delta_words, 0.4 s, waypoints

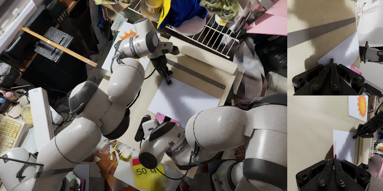R 104 1152 250, 26 79 55, 35 -61 71, 4. L 130 1192 472, 41 74 -53, 46 -68 -58, 0. Camera 1207, 0 95 32, 100 0 0

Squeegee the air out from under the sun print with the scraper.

R left 23 up 7 near 51 cw 1 close 4 L right 1 down 12 away 5 tipaway 1 ccw 1 close 1
